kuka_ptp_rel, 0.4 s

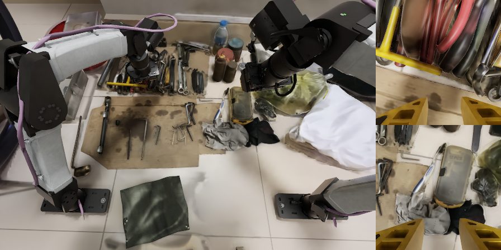R joints 38 90 88 -66 11 24, 299 -168 231, 41 8 -91, 20 -98 0, 31. L joints -28 121 101 -56 -16 -44, 426 184 103, 32 14 -94, 31 -95 -3, 30. Camera -32 2 617, 46 2 -89, 3 -100 -1

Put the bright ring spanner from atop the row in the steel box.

R: GRIP(31.2)
L: PTP_REL {A1 -4.98, A2 7.55, A3 9.77, A4 -3.31, A5 -2.11, A6 -6.81}
L: GRIP(30.0)
